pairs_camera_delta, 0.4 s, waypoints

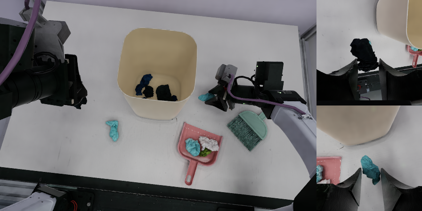R 179 -31 703, -81 -14 57, 38 -87 33, 35. L -193 -38 478, 21 -28 94, 97 13 -18, 41. Camera 746, 2 -28 -96

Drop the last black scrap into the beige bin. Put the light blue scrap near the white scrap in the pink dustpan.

R: position x=-33 y=+80 z=-29 rotation rx=+3.6 ry=+0.5 rz=+1.0 grip=-5 | L: position x=+96 y=-51 z=-52 rotation rx=+16.7 ry=+6.5 rz=+5.0 grip=-5
